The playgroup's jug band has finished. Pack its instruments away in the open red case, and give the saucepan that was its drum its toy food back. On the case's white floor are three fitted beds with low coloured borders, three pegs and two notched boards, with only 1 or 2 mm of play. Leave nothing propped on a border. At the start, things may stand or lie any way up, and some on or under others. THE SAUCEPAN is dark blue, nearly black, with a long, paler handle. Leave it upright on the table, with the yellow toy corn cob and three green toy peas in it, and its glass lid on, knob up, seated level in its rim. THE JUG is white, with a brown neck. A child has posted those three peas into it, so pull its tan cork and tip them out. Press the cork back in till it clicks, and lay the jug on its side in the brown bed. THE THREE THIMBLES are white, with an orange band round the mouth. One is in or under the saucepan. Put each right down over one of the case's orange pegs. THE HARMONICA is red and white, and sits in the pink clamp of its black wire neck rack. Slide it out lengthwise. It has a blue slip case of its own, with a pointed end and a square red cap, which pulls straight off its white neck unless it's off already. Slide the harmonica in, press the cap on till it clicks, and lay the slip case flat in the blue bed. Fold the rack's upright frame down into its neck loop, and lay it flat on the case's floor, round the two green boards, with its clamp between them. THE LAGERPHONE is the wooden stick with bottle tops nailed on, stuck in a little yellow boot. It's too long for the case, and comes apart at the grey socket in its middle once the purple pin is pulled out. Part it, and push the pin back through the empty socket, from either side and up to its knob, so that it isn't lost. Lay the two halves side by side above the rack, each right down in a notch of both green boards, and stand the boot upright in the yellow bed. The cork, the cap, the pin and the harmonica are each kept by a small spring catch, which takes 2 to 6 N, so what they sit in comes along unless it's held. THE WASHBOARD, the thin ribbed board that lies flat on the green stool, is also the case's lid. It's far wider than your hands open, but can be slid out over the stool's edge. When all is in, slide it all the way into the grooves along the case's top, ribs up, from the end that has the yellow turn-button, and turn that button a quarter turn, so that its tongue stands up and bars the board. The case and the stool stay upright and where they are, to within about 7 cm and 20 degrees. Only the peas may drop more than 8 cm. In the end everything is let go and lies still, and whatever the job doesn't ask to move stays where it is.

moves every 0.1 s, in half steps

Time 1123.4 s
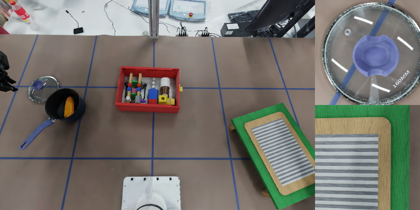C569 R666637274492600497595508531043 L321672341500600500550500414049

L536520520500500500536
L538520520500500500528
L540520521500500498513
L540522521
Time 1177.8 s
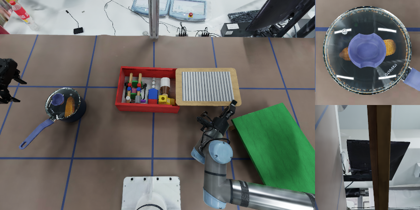C569 R598667323560495580498400495007 L363641318500600500501500400076

R498544500
R498544500
R494534499
R490524500
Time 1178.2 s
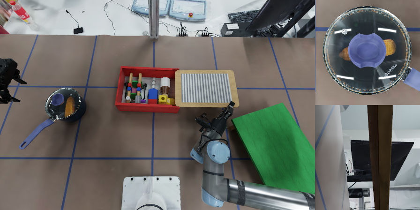C569 R598671323560495580498400495007 L363641318500600500501500400076

R484516499498500502493
R478510500
R471508499
R467508500
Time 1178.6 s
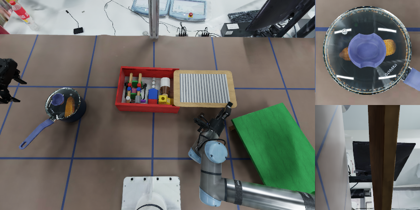C569 R596673323560496580499400495007 L363641318500600500501500400076

R461510499501500504493
R459512499501500506493
R461512499501500506493
R464510500499500506493
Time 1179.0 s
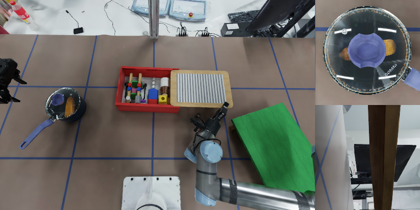C569 R591674323560496580500400495007 L363641318500600500501500400076

R464510500499500506493
R465510500
R467508500
R469508499499500504493
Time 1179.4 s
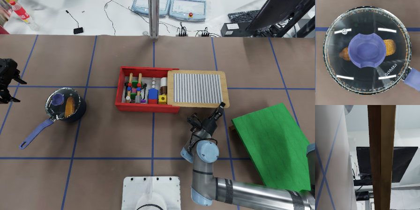C569 R588675324560498580503400495007 L363641318500600500501500400076

R471508499
R473508499
R475506498
R478506500500498502493
